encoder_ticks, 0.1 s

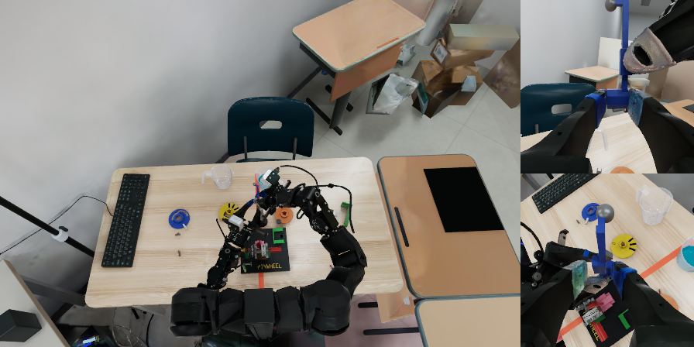R joints 45 29 -33 93 69 14 -68, 358 -2 308, 32 74 -60, 82 -53 -22, 24. L joints -3 -12 29 86 -17 -6 -25, 358 5 278, 83 -48 28, -53 -84 12, 19. Camera -87 -10 1242, 50 0 -87, -3 -100 -2
2562,2377,1671,3109,2838,2213,1278,24,2018,1915,2373,3026,1858,1981,1768,19

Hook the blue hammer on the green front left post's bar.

2560,2372,1680,3106,2837,2215,1275,0,2018,1915,2373,3026,1858,1982,1768,5
